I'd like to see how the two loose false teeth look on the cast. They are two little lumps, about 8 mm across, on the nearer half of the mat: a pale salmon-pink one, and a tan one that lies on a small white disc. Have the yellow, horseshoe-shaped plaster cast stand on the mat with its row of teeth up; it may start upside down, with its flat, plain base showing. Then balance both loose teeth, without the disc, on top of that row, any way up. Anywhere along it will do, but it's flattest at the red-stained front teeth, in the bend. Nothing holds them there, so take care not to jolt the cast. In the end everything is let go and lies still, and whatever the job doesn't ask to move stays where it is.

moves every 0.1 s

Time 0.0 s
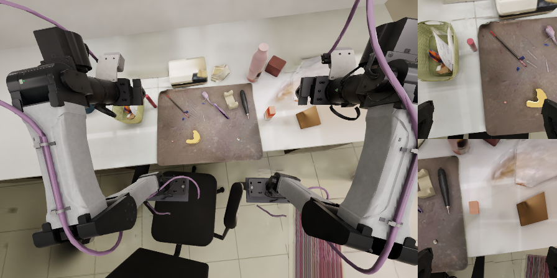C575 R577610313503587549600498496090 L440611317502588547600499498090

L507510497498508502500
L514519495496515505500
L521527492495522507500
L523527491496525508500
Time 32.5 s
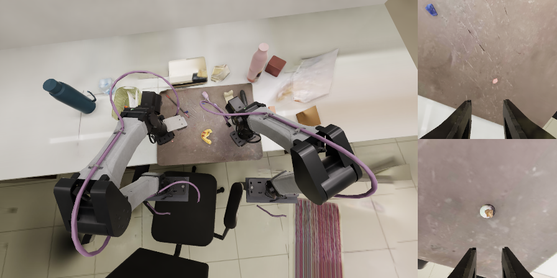C575 R535679294506600493585499553020 L456669301507599508543504410024

R490495514507498507500 L494527489490513510493
R491495513507498506500 L495518489493508507500
R491495513506499506500 L495516488494505504500
R491495512506499506500 L495516487495502503500
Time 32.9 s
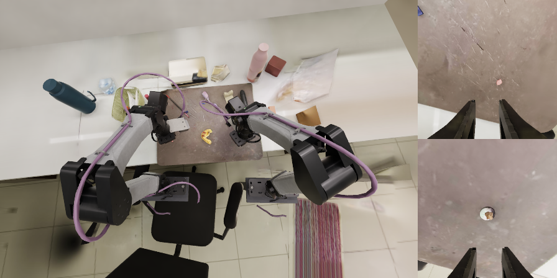C575 R535679294506600494585499553020 L455673301501600505535504406019

R491495512506499506500 L496518486494501502500
R491495512506499506500 L496518485494501501500
R491495512506499506500 L497518486495501501500
R491495512506499506500 L497518486495501501500
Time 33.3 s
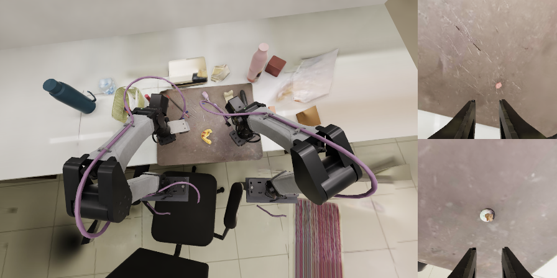C575 R535679295505600495585499553020 L455676301501600505534504406019

R492495511506499505500 L497515487495500501500
R494495509505499504500 L497512488495500501500
R496496505503500503500 L497509488495500501500
R498497503 L497509486494500500500
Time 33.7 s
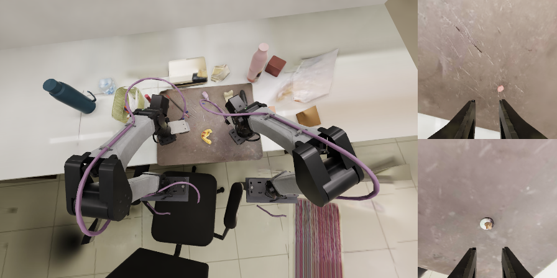C575 R534679297503600498584499554020 L455677301500600505534505406019

R498498502 L497509485494500500500
R498498502 L497509485494500500500
R498498501 L498509485494500500500
R498498502 L498509485494500500500
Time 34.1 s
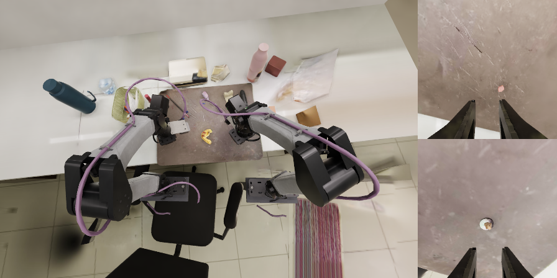C575 R534679297502600498584499554020 L455677301500600506533505406019

R498498501 L498509484494500500500
R498498501 L498508484493499500500
R498498501 L498508484493499500500
R498498501 L498508485494499500500
R498498501 L498508485494499500500
R498498501 L498508485493499500500
R499498501 L498508485493499500500
L498508485494499500500
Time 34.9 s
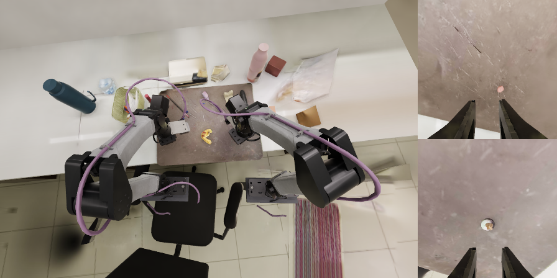C575 R533678297501600499584499554020 L455677301500600505533505406019

L498507485494499500500
L498507485494499500500
L498507485494499500500
L498507485494499500500
L498507485494499500500
L499506486494500500500
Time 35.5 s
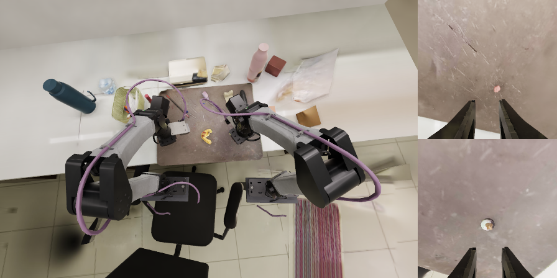C575 R533678297501600499584499554020 L455678300500600503533503406019

L499505489495500500500
L499503493497500500500
L500502495
L500502496
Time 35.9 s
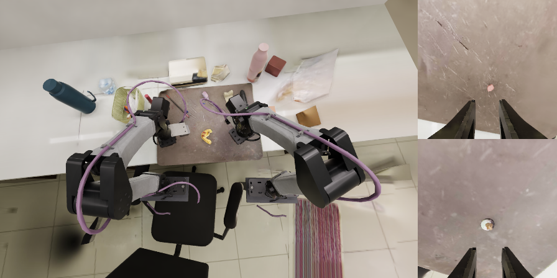C575 R533678297501600499584499554020 L454679298500600502533502406019

L500501496
L500501496
R500506501 L499507496
R500511501 L499512496
R500515502 L499515497
R501516500 L499512500
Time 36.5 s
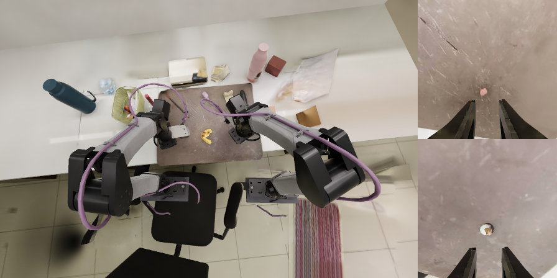C575 R533679298500600501584499554020 L454682297499600499533499406019

R501516499 L499509503
R501516499 L499508504
R501516498 L499509502
R501514498 L499508501
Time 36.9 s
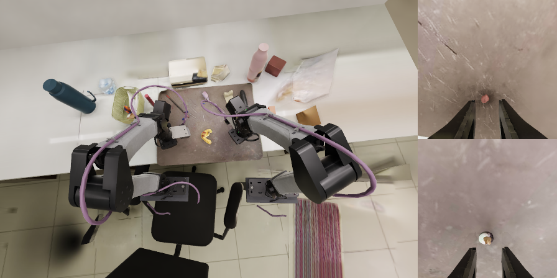C575 R533682299500600501584499554020 L454684297500600500533500406019

R501514497 L499508501
R501515498 L499508502
R502514497 L500507502
R502511496 L500504501
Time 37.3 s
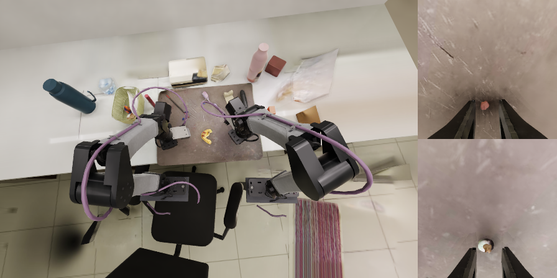C575 R533684299500600501584499554020 L454686297500600500533500406019

R502508497 L500502502
R502508497
R502507496
R502507496
R502508496
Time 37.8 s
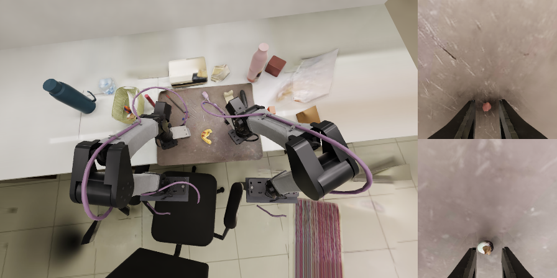C575 R533684299500600501584499554020 L454686297500600500533500406019

R502508496
R502508496
R502507495
R502508495
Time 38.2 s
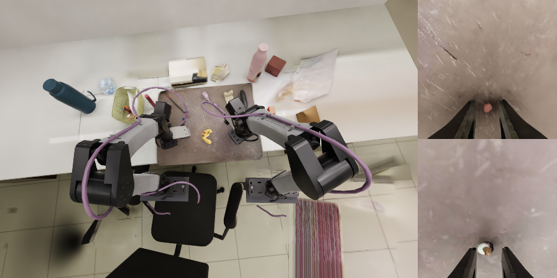C575 R533684299500600501584499554020 L454687298500600500533500406019

R502506496
R502505497
R502505497
R501505497
R501505497
R502505497
R501505497
R501505497
R502505497
R502505497
R501505497
R501505497
R501505497
R501505497
R502504497 L500500499500499500495
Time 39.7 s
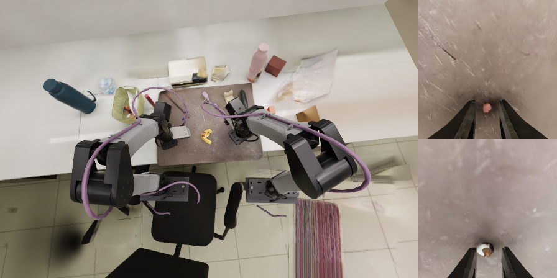C575 R533685299501600500584499554020 L454687297500600500533500406018

R501504497 L500500499500500500495
R501502498 L500500500500500500495
R501502498 L500500500500500500495
R501501498 L499500500500499500495
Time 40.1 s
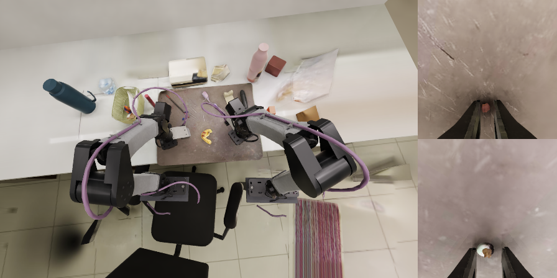C575 R533686299501600500584499554020 L454687297500600500533500406009

R501501498 L499500500500499500495
R500501499 L500500500500500500495
hold
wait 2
L500500500500500500509
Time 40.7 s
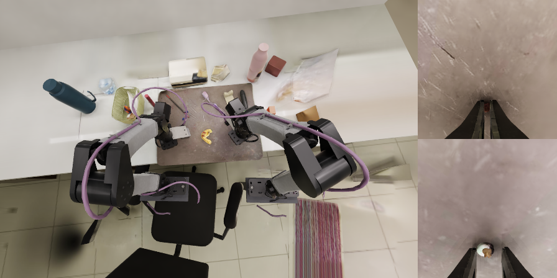C575 R533686298501600500584499554020 L454687297500600500533500406004

hold
R499501500
hold
hold
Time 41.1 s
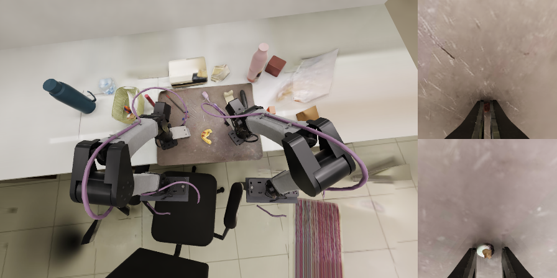C575 R533686298501600499584499554020 L454687297500600500533500406005

hold
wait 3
R500499501500500500495
R499499501500500500495
R499499501500500500495
